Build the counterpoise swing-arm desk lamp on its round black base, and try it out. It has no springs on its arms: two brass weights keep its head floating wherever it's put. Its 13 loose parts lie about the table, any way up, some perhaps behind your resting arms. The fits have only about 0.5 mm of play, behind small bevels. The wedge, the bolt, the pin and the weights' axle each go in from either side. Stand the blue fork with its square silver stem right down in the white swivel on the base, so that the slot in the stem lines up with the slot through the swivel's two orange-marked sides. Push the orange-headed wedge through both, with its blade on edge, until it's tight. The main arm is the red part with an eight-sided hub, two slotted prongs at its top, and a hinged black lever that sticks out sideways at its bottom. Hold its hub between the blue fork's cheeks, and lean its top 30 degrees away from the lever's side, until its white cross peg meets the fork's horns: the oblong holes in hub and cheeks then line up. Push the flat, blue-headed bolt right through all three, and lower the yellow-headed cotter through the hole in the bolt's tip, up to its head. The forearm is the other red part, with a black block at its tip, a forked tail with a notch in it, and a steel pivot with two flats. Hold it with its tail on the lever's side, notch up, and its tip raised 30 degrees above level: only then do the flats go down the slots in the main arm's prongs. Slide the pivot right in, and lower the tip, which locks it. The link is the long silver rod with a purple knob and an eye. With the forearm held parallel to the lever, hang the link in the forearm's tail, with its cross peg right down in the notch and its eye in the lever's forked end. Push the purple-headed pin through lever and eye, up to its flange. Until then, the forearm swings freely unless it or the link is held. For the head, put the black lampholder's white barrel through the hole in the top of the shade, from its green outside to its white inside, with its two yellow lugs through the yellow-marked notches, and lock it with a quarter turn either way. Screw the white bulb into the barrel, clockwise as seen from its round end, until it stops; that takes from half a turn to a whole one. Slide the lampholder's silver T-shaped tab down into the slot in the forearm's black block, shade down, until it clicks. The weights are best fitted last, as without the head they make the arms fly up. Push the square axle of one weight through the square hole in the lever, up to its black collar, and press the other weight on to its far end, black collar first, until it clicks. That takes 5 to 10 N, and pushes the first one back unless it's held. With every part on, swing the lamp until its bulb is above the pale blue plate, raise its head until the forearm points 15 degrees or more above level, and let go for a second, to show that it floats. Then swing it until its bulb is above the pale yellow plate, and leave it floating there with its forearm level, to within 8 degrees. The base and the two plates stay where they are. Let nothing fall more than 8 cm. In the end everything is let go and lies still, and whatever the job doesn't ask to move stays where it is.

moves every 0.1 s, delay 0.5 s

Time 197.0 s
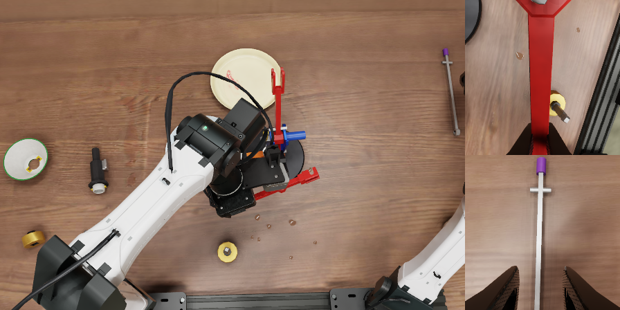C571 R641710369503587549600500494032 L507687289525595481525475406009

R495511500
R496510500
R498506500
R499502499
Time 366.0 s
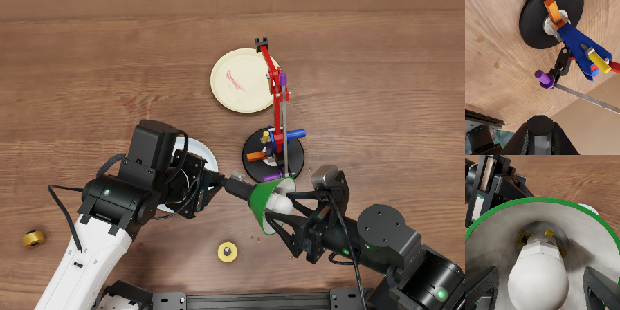C571 R521662284421540546561550561060 L498676300563574525524451584016

R500497500
R500497500
R500497500
R500497500501501500495
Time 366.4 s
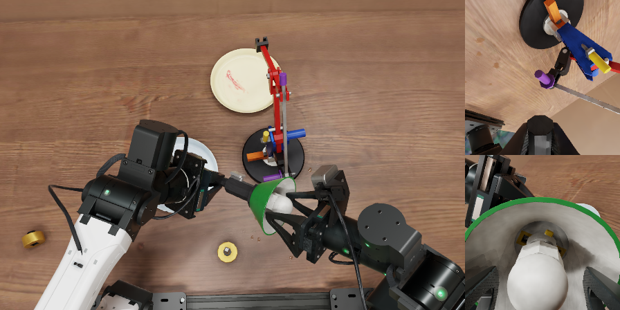C571 R521663284420541545561551561060 L498676300562574525524451584016

R500497500501501500495
R500497501501501500495
R500497501501501501495
R500497501501501501495
R500498501501501501495
R500498500500500500495
R500499500500500500495
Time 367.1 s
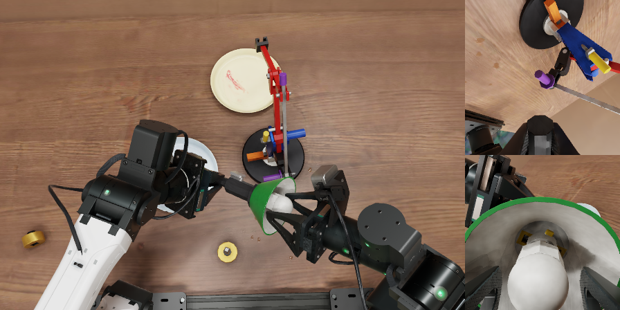C571 R521663284420541545561551561055 L498676300562574525524451584016

R500499499500500500495
R500500499500500500495
R500500499500500500495
R500500499500500500495
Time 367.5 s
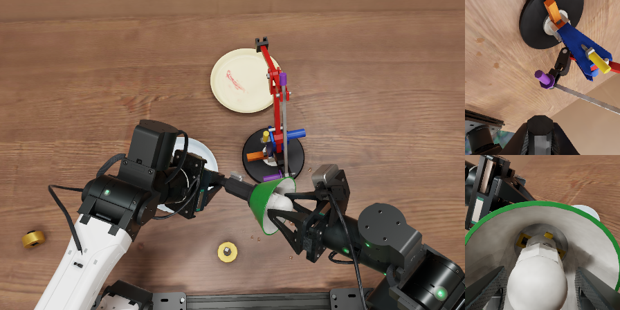C571 R521662285421540546561551561048 L498676300562574525524451584016

R500500499499500500495
R500500500500500500495
R501500500500500500495
R501500500500500500495
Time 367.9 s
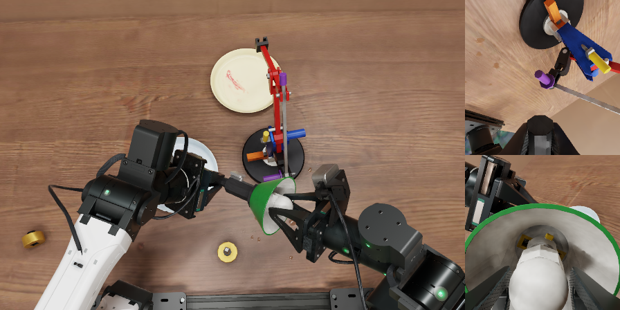C571 R521662285421540546561550561041 L498676300562574525524451584016

R501500500500500500495
R501500500500500500507
hold
hold
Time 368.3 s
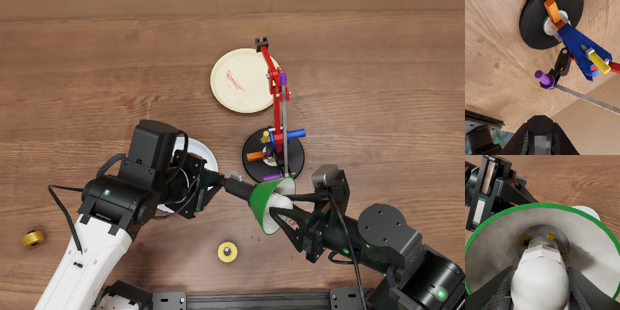C571 R521662285421540546561550561036 L498676300562574525524451584016

hold
R500500499491504505500
R499501498482508511500
R499501498467516519500
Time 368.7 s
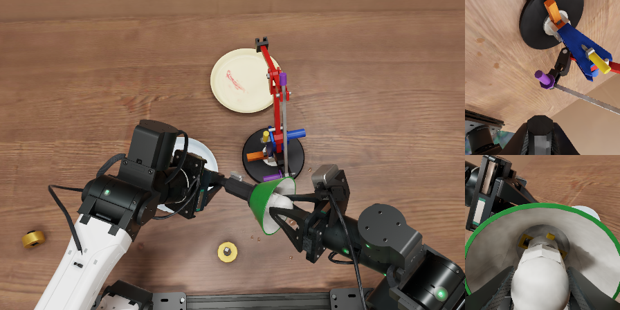C571 R521662285421540546561550561036 L498676300562574525524451584016

R500501499454522526500 L500499502
R499501499446526531500 L499499502
R499501500442528533500 L499499502
R499501500440529534500
R498500500439529534500
R498500500443527532500
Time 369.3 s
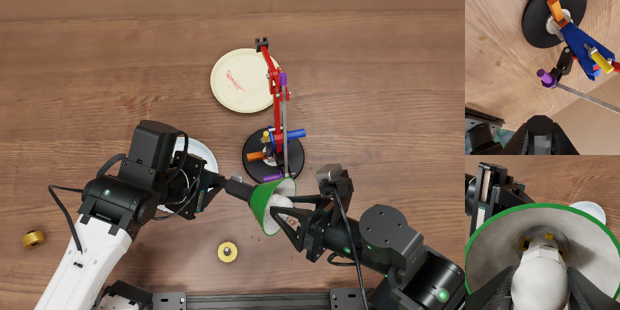C571 R522662284420539546560564548036 L498677299563574524523452585016

R498500500448525530500
R497500500462518522500
R497500500475511514500
R497500500486506508500
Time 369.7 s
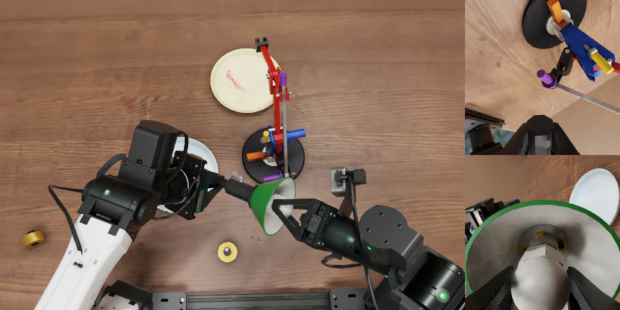C571 R522662284421539546538592487036 L498677299562574525524452585016

R497500500491504505500
R497500500493503504500
R497500500495502503500
R497500500496501502500
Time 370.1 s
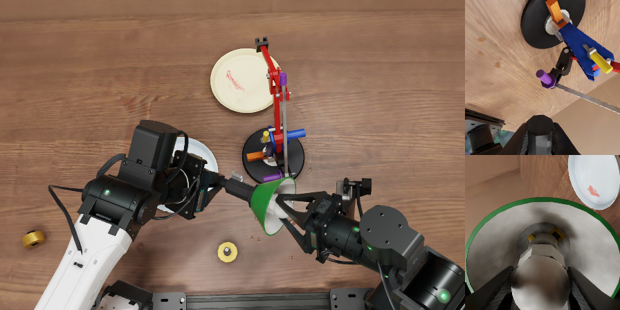C571 R522662284421540547512585449036 L498677299562574525524452584016

R498500500
R498500500
hold
hold
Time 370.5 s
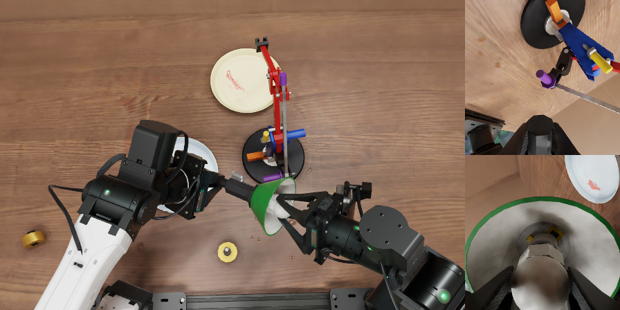C571 R522662284421540547508582444036 L498677299562574525524452584016

hold
hold
R499500499501499500525
R499500499501499500525
